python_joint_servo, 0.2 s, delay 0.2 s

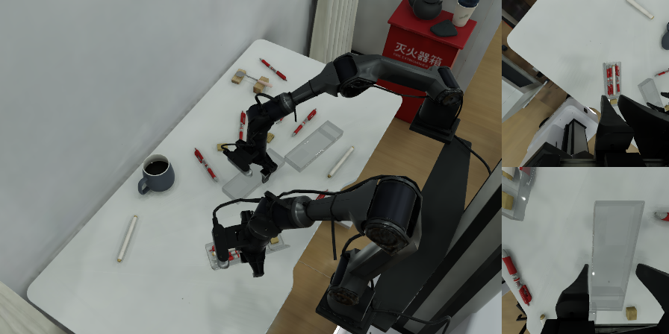R joints 38 157 -118 3 53 -41, 389 22 40, 0 7 -100, 98 -22 -1, 83. L joints 9 76 -30 1 32 -38, 232 339 217, 25 3 -97, 67 -73 15, 23. Camera -26 742 1232, 30 -50 -82, -86 -51 0
right.servo_j([0.660, 2.739, -2.064, 0.055, 0.918, -0.711])
right.gripper.move(0.083)
left.servo_j([0.156, 1.320, -0.528, 0.023, 0.567, -0.656])
left.gripper.move(0.023)

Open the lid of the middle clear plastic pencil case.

right.servo_j([0.660, 2.752, -2.063, 0.055, 0.900, -0.701])
left.gripper.move(0.024)
